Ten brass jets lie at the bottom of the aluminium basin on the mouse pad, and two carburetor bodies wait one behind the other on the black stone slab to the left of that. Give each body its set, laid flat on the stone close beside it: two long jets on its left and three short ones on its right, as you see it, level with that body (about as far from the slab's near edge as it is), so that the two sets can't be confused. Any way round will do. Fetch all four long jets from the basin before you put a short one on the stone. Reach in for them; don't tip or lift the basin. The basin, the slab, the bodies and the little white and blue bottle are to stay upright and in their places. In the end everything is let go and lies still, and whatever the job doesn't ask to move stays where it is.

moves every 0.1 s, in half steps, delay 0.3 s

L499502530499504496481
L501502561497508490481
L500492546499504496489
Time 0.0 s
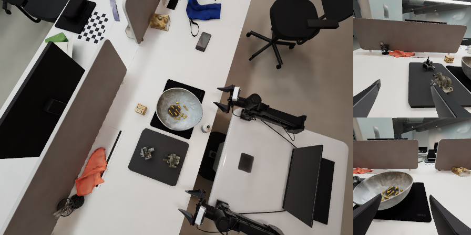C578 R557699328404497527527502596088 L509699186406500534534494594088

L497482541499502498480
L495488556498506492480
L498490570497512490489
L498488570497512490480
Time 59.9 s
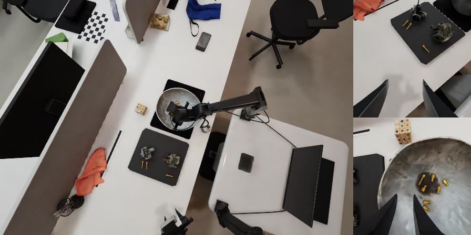C578 R498713299447583516543511590030 L495703171460575553581502559060

R492544507
R494552513
R492544509
R494534502
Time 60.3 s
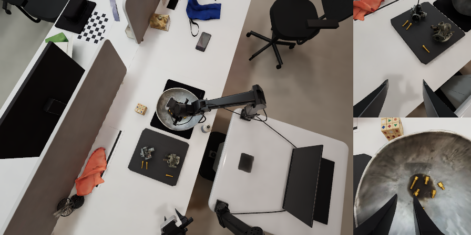C578 R498720305447583516545512589030 L495703171460575553581502559060

R494530502
R496530501
R496530499
R496528499
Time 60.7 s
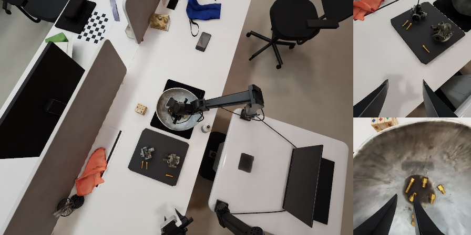C578 R497726308447583516545512589030 L495703171460575553581502559060

R496526499
R497526499
R499522498
R499516496
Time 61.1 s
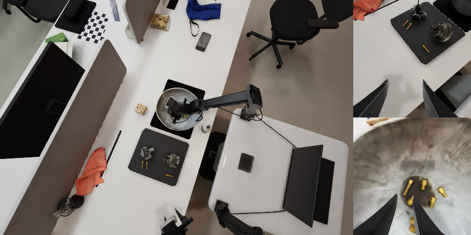C578 R496729309447583516545512589030 L495703171460575553581502559060

R499514496
R500512494
R500512494
R500512494
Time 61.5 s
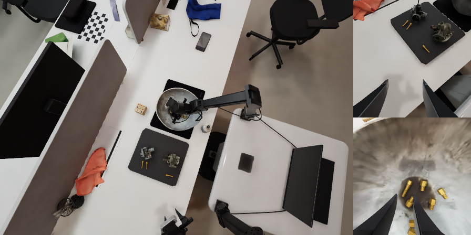C578 R496730310447583516545512589030 L495703171460575553581502559060

R499508496
R499504498
hold
hold
hold
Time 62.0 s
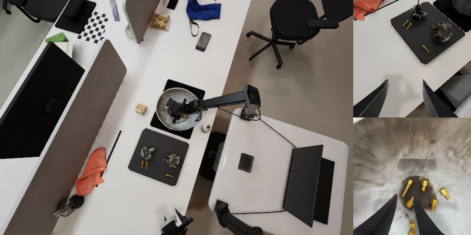C578 R496731309448584514544512589030 L495703171460575553581502559060

R494516502
R491528505501500497500
R493528504
R490518503
R488514502
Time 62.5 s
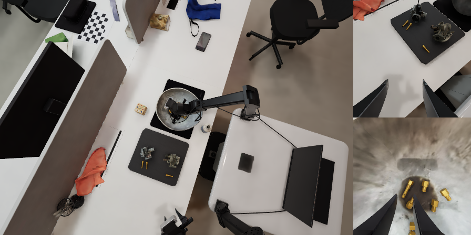C578 R496732309448584514544512589030 L495703171460575553581502559060

R490512503
R490510503
R490510503
R492510501
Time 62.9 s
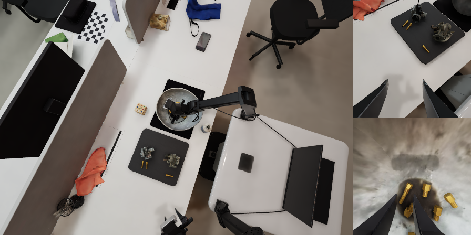C578 R494738310449585514544511589030 L495703171460575553581502559060

R492508501
R494506500
R496506501
R498506501500500500476
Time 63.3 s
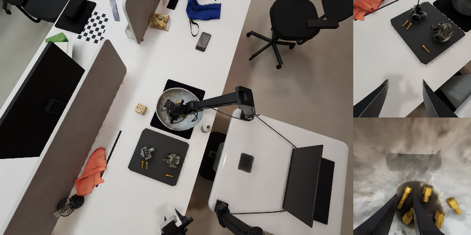C578 R493740310449585515544511589030 L495703171460575553581502559060

R500506500500500500476
R502506499500498500486
R501504497
R503506497
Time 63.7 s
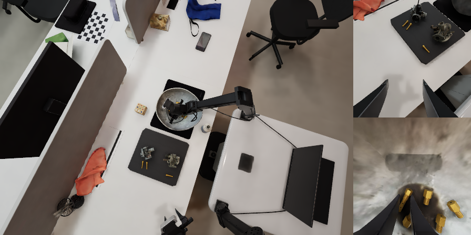C578 R492740311448584515544511589014 L495703171460575553581502559060

R503506497
R504504499
R504504499
R504504499
